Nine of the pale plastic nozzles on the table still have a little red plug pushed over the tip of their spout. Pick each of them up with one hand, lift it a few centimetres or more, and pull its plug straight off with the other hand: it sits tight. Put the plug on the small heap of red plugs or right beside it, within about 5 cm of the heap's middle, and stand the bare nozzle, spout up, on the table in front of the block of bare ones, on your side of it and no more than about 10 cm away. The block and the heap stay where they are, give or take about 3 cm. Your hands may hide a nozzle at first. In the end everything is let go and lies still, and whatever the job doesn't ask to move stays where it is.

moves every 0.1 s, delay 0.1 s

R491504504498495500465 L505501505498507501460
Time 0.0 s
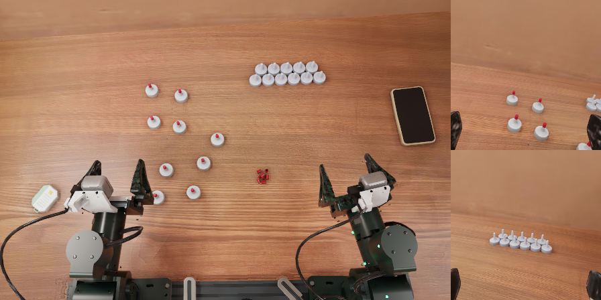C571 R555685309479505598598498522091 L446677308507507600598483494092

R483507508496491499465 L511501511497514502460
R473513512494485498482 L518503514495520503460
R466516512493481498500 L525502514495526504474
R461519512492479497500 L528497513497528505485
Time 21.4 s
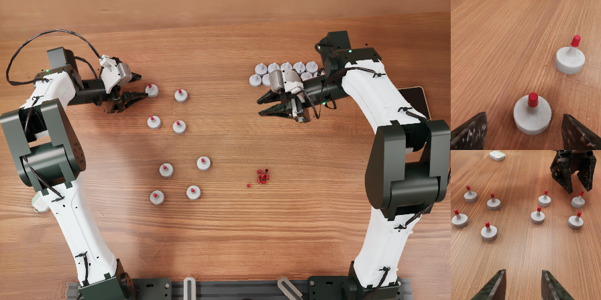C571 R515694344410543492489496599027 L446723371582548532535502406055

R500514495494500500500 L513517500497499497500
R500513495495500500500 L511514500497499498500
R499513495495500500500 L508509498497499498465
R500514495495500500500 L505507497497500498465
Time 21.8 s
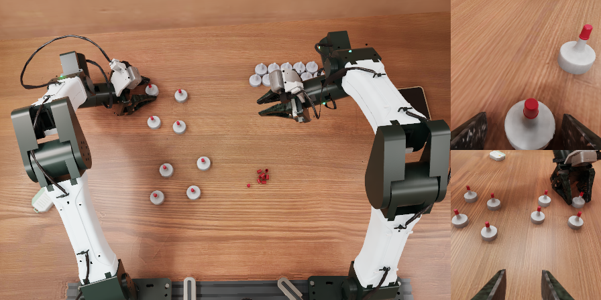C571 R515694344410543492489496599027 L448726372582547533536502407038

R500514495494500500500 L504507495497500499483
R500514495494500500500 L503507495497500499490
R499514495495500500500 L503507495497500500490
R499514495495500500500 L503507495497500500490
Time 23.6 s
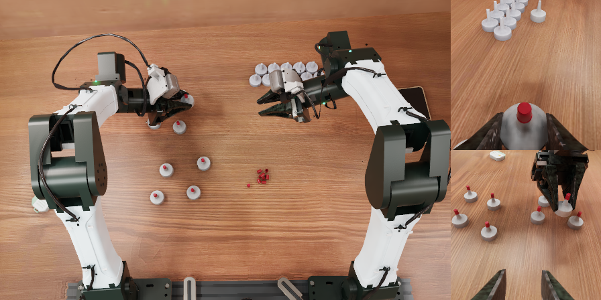C571 R515694344410543492489496599027 L477711354587546518522497402031

R500514495494500500500 L534481481502503501490
R500514495495500500500 L533482480502503502490
R499513495495500500500 L533481480502502502490
R499514495494500500500 L533481481502502501490
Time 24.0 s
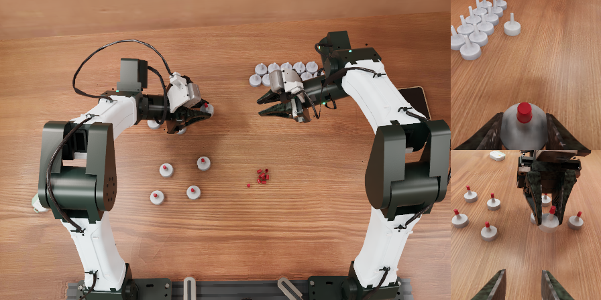C571 R515694344410543492489496599027 L489709347588547513516497401031

R500514495494500500500 L532483482502502501490
R500514495494500500500 L529485484501502501490
R500514495495500500500 L521487488
R499514495495500500500 L517489493
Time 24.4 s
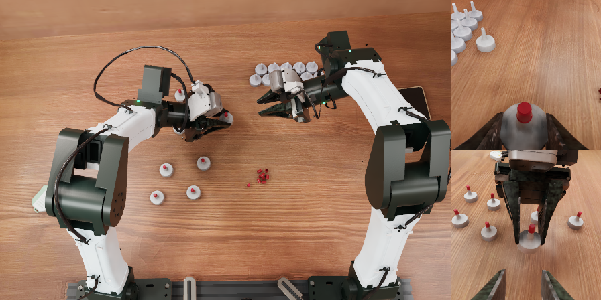C571 R515694344410543492489496599027 L500708340588547508511496401031

R500514495495500500500 L514491496503499501490
R500514494494500500500 L514492496503500501490
R500514495494500500500 L512492497503500501490
R500513495495500500500 L508492498503500501490
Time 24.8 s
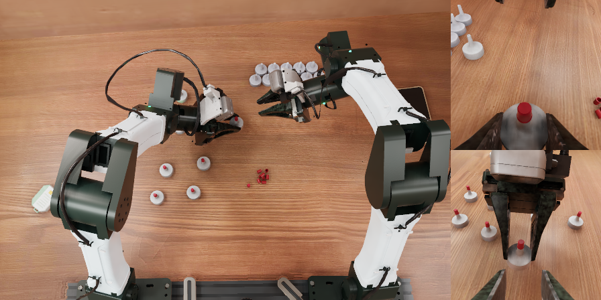C571 R515694344410543492489496599027 L505708338588547507510496401031

R499514495495500500500 L505494500503499501490
R500514495495500500500 L505495501503499501490
R500514495494500500500 L505498501503499501490
R500514495494500500500 L506500501503499501490
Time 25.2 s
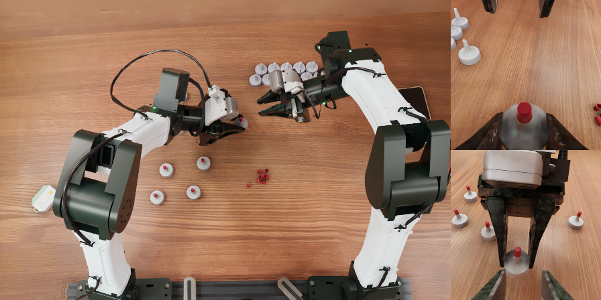C571 R515694344410543492489496599027 L507708339588546507509498400031

R499514495495500500500 L505502501
R499513495495500500500 L503503500
R500514495494500500500 L500504500
R500514495494500500500 L499504500
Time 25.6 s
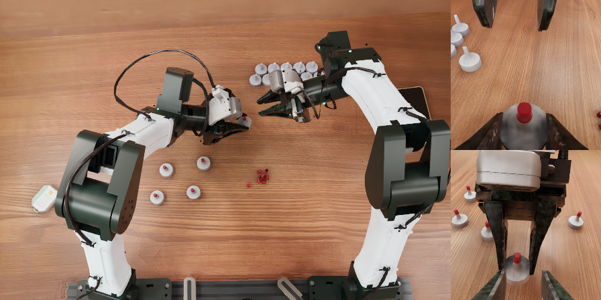C571 R515694344410543492489496599027 L508708339588546508509499400031

R500514495495500500500 L499504499
R500514495495500500500 L499503500
R500514495494500500500 L499503500
R500514495494500500500 L499503500
R500514495495500500500 L499503500
R499514495495500500500 L499503500
R500514495494500500500 L499503500
R500514495494500500500 L499503500
R499513495495500500500 L499502500
R499513495495500500500
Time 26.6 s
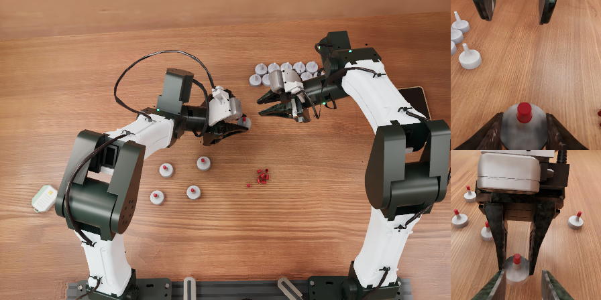C571 R515694344410543492489496599027 L508709339588547508510499401031

R500514495494500500500
R500514495494500500500
R500514495495500500500
R492518494495500500500
R486521492494500500500
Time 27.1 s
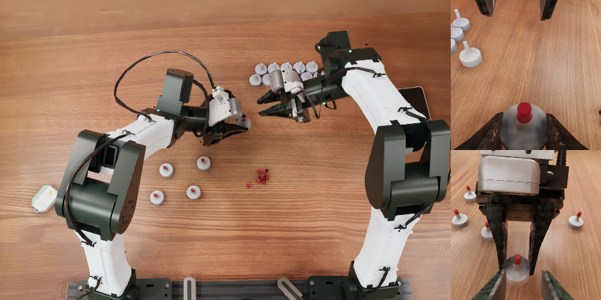C571 R514695344410543492489495599027 L508709339588547509511499401031

R486520490493500500500
R488519490492501499500
R490517492492502499500
R491516492492502499500
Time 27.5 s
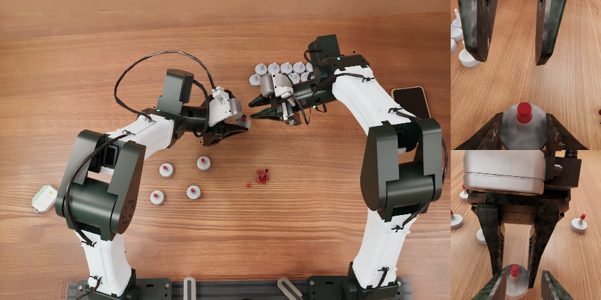C571 R509699343410542492489496599027 L508709339588548509511499401031

R492514491493501499500
R495512492494501499500
R496513492494501499500
R496513493495501499500
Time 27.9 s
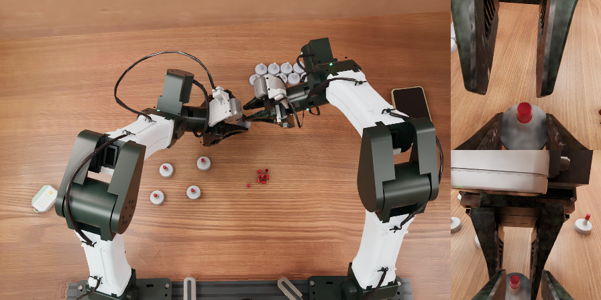C571 R507700343410542491489497599027 L508709339588548509511499401031

R494514492495501499500
R496513492495501499500
R498511492495501499500
R501509494495501499500
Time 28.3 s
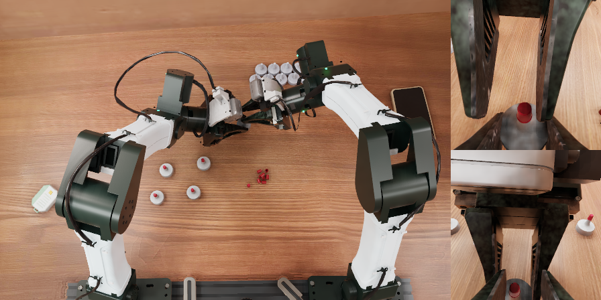C571 R505702343410542491489498599027 L508709339588548509511499401031

R501508494496501499500
R501508494496500499500
R501508494496500499500
R501508494497500499500
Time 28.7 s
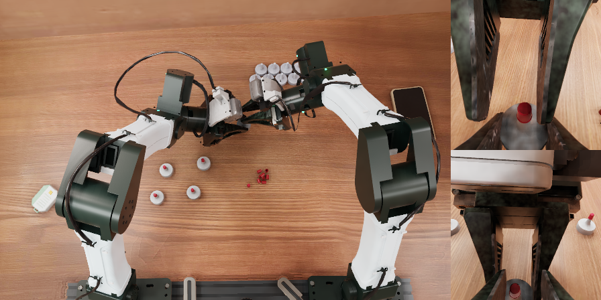C571 R505702342410542491490499599027 L508709339588548509511499401031

R501508495
R501508494497500499500
R501508494497500499500
R501508494497500499500
R501508494497500499500
R501508494497500499500
R501507495497500499500
R501505497
R501503498
R501503498
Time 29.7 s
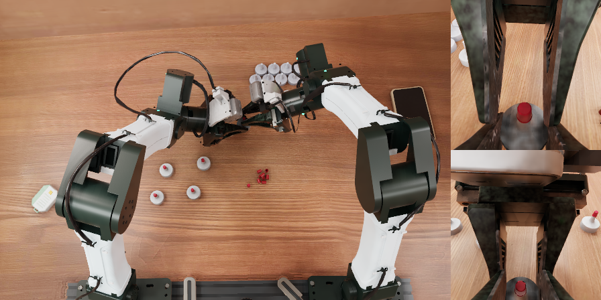C571 R505703342410542491490500599027 L508709339588548509511499401031

R501503499
R500503499
R500503499
R501503498
R501503498
R500503498
R501503498
R501504498
R501503498499500499473
R501503498499500499473
R501503499499500499492
R501503499499500499494
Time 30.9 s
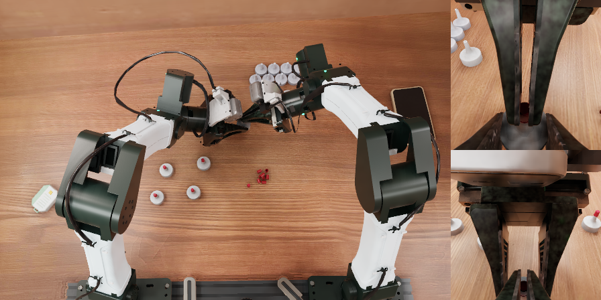C571 R505703341410542490490501599007 L508709339587548509511499401031

R501503500500500499494
R500503500500500499494
R503491500 L498505499
R506480500 L496510499
R507466503 L493516499
R507451507505501502494 L491521502
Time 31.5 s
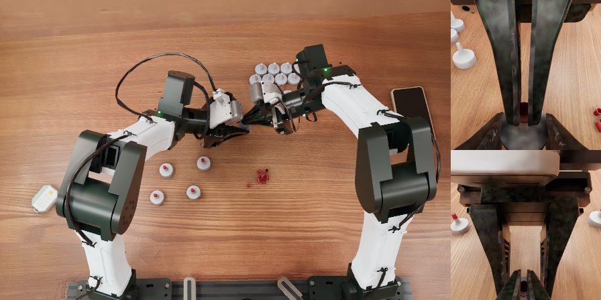C571 R506702339412545487489507599007 L509708337589545506508499400031

R507440508507501504494 L486527503499497503490
R507430508508501506494 L482532503497496505490
R505435509509501507494 L480537504496494508490
R515450503511502506494 L490534515496491507490
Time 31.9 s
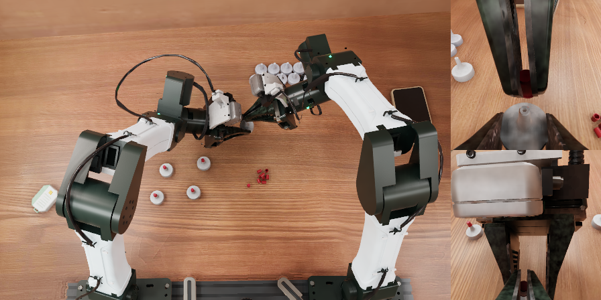C571 R507689340412545487489507599007 L507710337590544507507501400031

R524476492507502503494 L507525523497491505490
R528498483504504500494 L517522531495488503490
R527509479505505499494 L523519536494486503490
R520517478504505498494 L525516540494485502490
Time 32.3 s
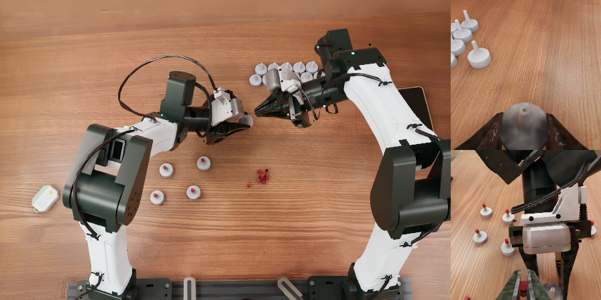C571 R514687334411544491493505600007 L512713344588545515515504401031

R517522479504505497494 L523517542494483502490
R516528480502506496494 L520524542494483502490
R516530480501507495494 L518530541494482502490
R516530481499507495494 L513534537494486502490
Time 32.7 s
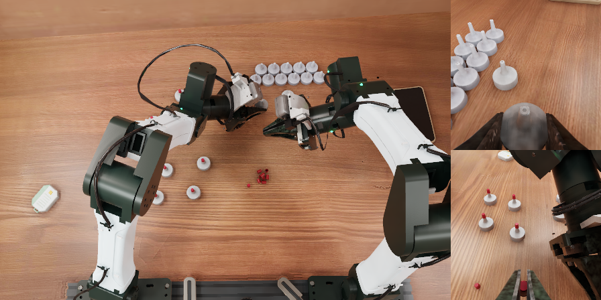C571 R518697326411546498498500600007 L522715356585545527529503404031

R516530481499508495494 L509535533494490502490
R515531482499508495494 L505530529496493502490
R515531481498508494494 L504525525497495502490
R515531482498508494494 L502521516498496502490
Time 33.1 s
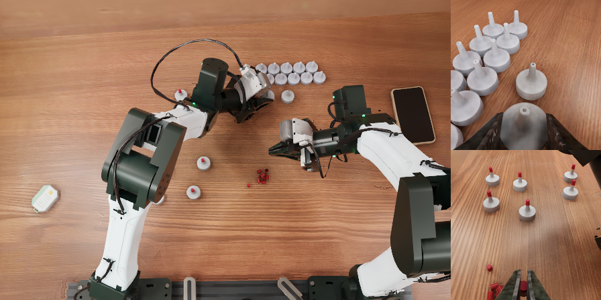C571 R521706319412548502503500600007 L524720363584546530533501406031

R515532483499508495494 L500519510498497502490
R512534485499508495494 L499518506498498502514
R509536487498508495494 L499518506498498502512
R503534492497507495494 L499518506498498502507
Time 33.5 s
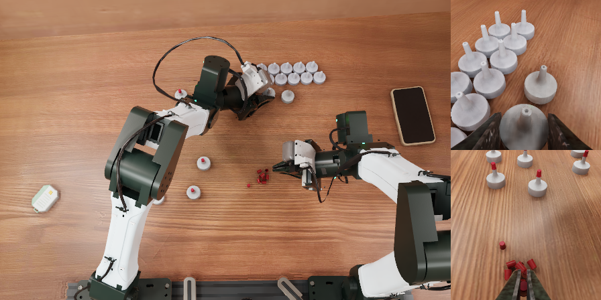C571 R524717313414551509509498600007 L524720364583546531534501406043

R500533495496507495494 L499518506498498502500
R498530498494506496494 L501503509500498501500
R497528495492504497494 L502488511503498500500
R498521497493503498494 L502483509504498499500
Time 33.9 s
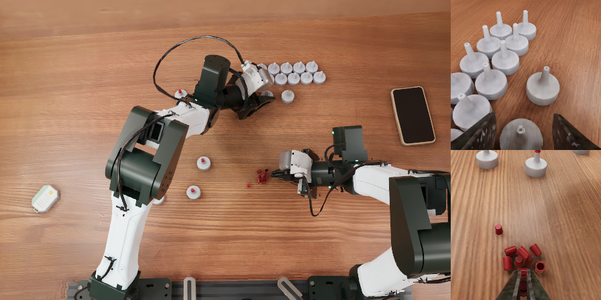C571 R523724313416553513513497599007 L525720365583546531535501406042

R500514498495502498514 L503470509506499498500
R501509498496502498511 L504455510509499497500
R502507499498501498508 L504451510510499496500
R502507499498501498500 L499444507508500497500
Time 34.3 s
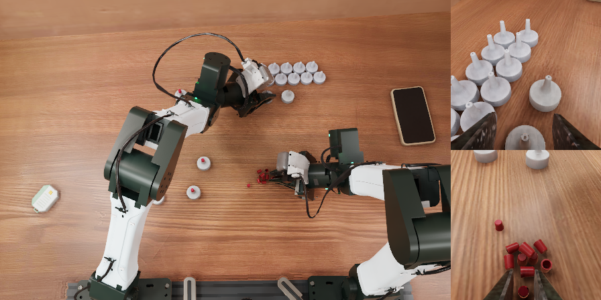C571 R523726313416553512514500599017 L525714366584544533535504406042

R502507499 L493446503505501498500
R502507499 L492455502504501498500
R502493505505501498500 L488450499505504498500
R502478511511501499500 L479449496503506498500
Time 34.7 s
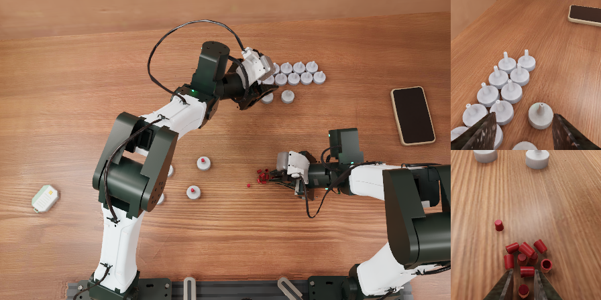C571 R523725313416553513515498599017 L523703364584545531533502406042

R502465510510502500500 L471451493504508498500
R501458507507502501500 L469452492506508496500
R487469507502503501500 L469461487506509496500
R473477512501503502500 L467473482505510497500
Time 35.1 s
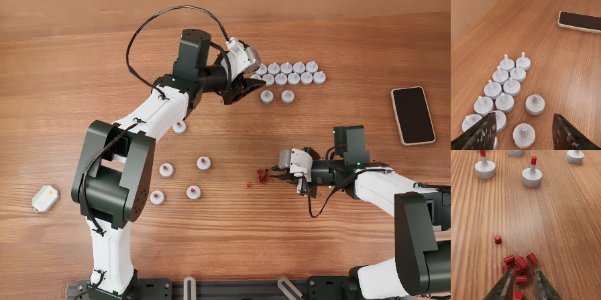C571 R522716314416551517515492599017 L515692362586544527529502404042

R464485513498504502539 L465484477503510498500
R463488513495507502539 L465488476502510498500
R463490513493508501520 L465487475503510498500
R463494514491509501500 L466485476504510498500
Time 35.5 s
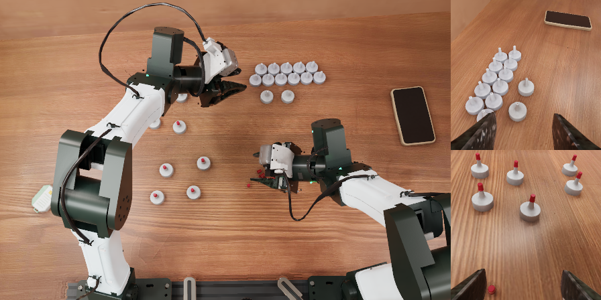C571 R508712315414548517514491599055 L503690356587545519523498403042

R463496516492509501500 L466483476505510497500
R462496518493509501500 L466483477506510497500
R465501517493509501500 L466482479508510497484
R467506518494509501500 L466480482510510497484
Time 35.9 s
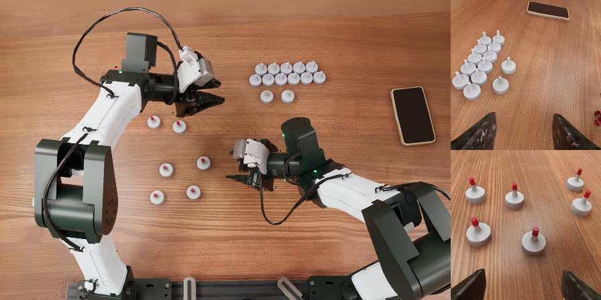C571 R495711317413547517517497598056 L491690347588546510516489402034

R477512517495508500500 L468476487513510496492
R485513515497507499500 L471475491515510496500
R491509514499506499500 L478480496515508496500
R494503513501504500500 L482488498514507496500
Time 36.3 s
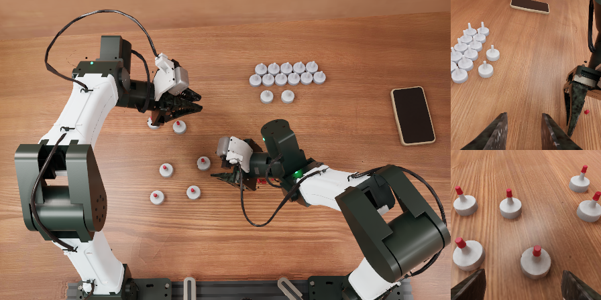C571 R489716318414548517521502598056 L482684341589545504509492401026

R496498512501504500500 L484496497510506496500
R497496512502503500500 L485500498507504497500
R497496512502503500500 L486502501506503497500
R497496511502502500500 L491502502505502497500
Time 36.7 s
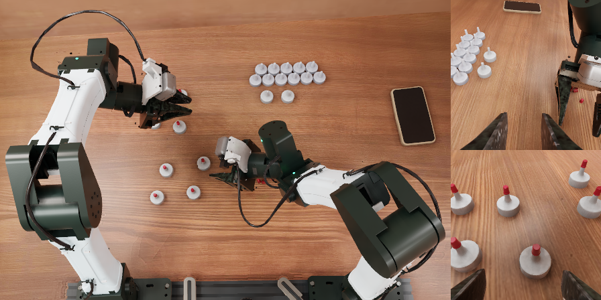C571 R489717318414548518522503598056 L477683338590545502504497400026

R497496511502502500500 L495504505504501497500
R497497510502502500500 L498506505503500497500
R497497510502502500500 L500509504501500497500
R498498510502502500500 L501511503499500497500
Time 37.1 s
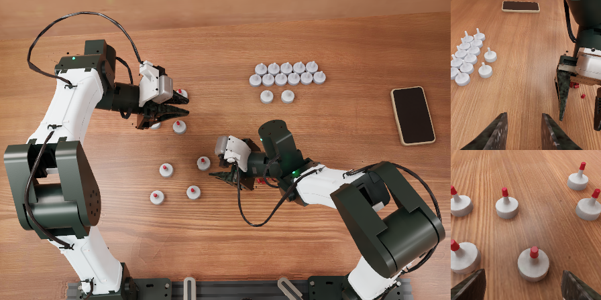C571 R489716319414548518522502598056 L477684339589545503502502400026

R498498510502502500500 L502512500497500497500
R498497510502502500500 L501512499497499497500
R497497510502502500500 L500510499496499496500
R498497510502502500500 L500508499496499496500
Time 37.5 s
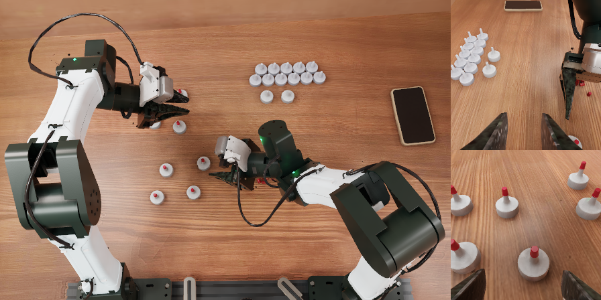C571 R489717319414548518522502598056 L477685339589545504503503400026

R498497510502502500500 L500506499496499497500
R497497510502502500500 L500506499496499496500
R498497510502502500500 L500506499496499496500
R498497510502502500500 L500506499496499496500
R498497510502502500500 L500506499496499497500
R498497510502502500500 L500506499496499497500
R498497510502502500500 L500505499496499497500
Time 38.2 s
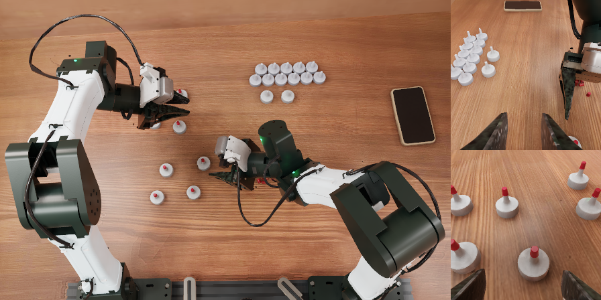C571 R489716319414548519522502598056 L477685339590544503503502400026

R498498508 L500505500497499497500
R499499505 L500505499497499497500
R500500503 L500505499497499497500
R500500503 L500505500497500498500
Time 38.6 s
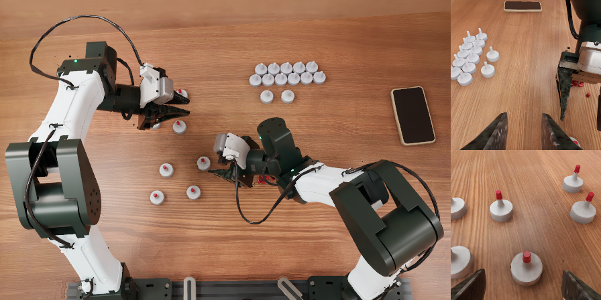C571 R488716320415548520523501597056 L477686339590544503503502400026

R500499502 L500504500497500498500
R500499502 L500504501498500498500
R500499502 L500502501
R500499502
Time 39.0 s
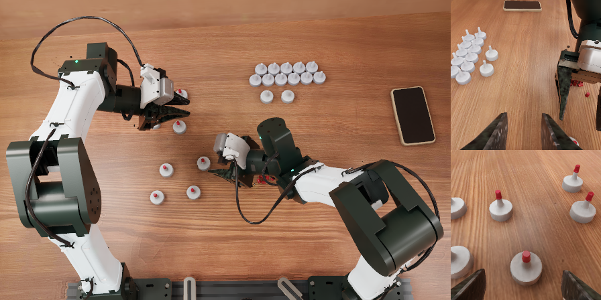C571 R488716321415548520523501597056 L477686339590544503503501400026

R500499502 L499501501
R500499502 L499502501
R500499502 L500502501
hold
hold
L499502501
L499502501
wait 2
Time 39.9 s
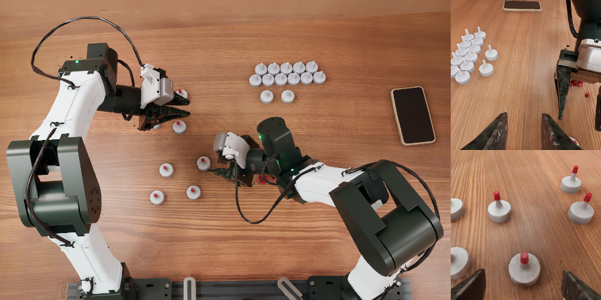C571 R488716321415548520523501597056 L477687339590543503503500400026

hold
hold
hold
hold
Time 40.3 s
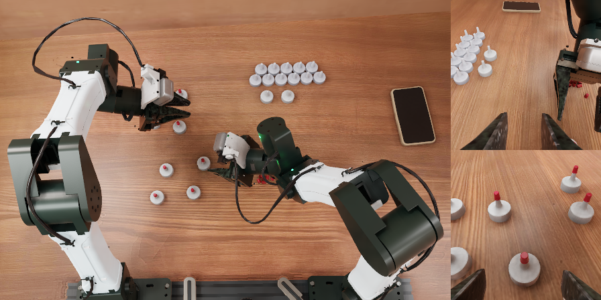C571 R488716321415548520523501597056 L477687339591542502503500400026

hold
hold
R496507501
R492515501
R489523501
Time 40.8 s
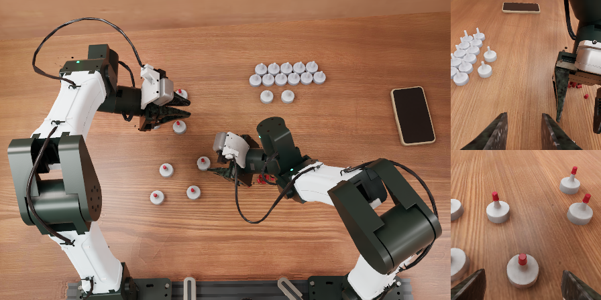C571 R487717322414547521524500597056 L477687338591542502503500400026

R487527499
R487525499
R488522499
R490518499
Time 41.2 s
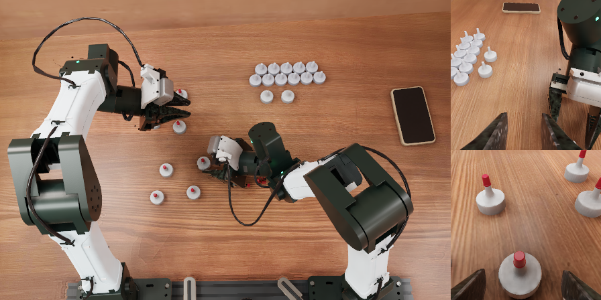C571 R484726323415548521524500597056 L477687339591542502503500400026

R491515499
R494509498499500500465
R498509496498500499465
R501509495498501498481
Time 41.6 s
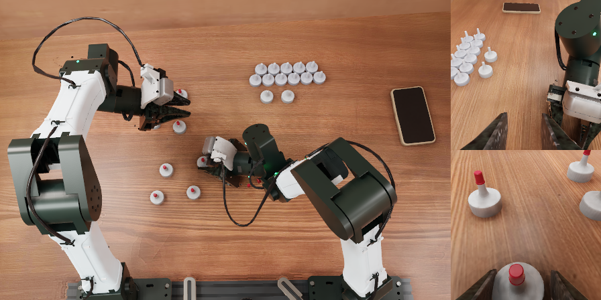C571 R481727324414546521523500597032 L477687339591542502503500400026

R502509495498501498490
R502509495498500497490
R502509495498500497490
R504496497
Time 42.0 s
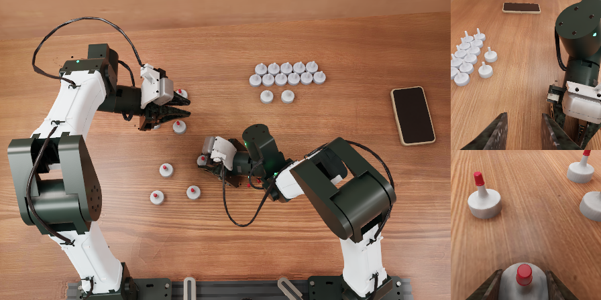C571 R481727324414546521524500597032 L477687339591542502503500400026

R507483498
R512470501500499498490
R514458506502497500490
R511456509505496503490
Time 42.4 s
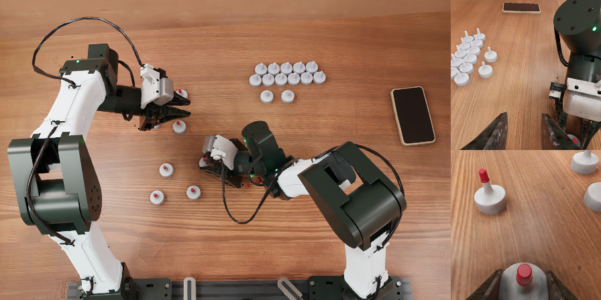C571 R484725323417553518525506597032 L477687339591542502503500400026

R514455513507494505490
R519460511506491504490
R526466513506490504490 L510499501
R527466516508489505490 L520498501500502500500
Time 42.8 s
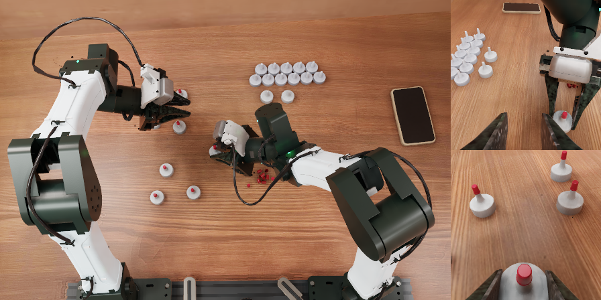C571 R492717328417553516523508597032 L477687339591542503503501400026

R528469515509488506490 L532498500498503500500
R529471514509488506490 L542497497497505500500
R528472514510488506490 L544500496496504500500
R525476513510488506490 L539503496495503500500
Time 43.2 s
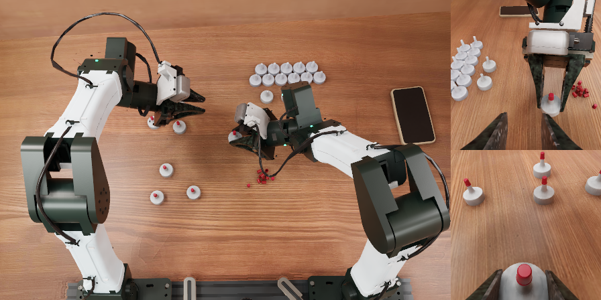C571 R504711336415552511518508598032 L490687341591542498496504400026

R516481509509489506490 L527504495494502500500
R511490506507490505490 L519511493494501501500
R507497504505491504490 L515515496496501501500
R507498504504492504490 L514519494495501501500
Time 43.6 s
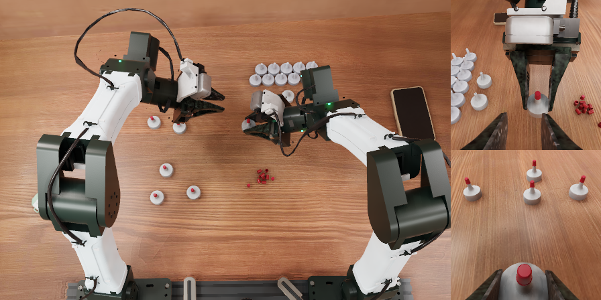C571 R509709339414551508512505599032 L496687341591541497494505400026

R506498504504493504490 L512522492494501501500
R503496502504495504490 L509519492494501502500
R498497499504496504490 L507517492495500502500
R495499497502496504490 L506516493496500502500
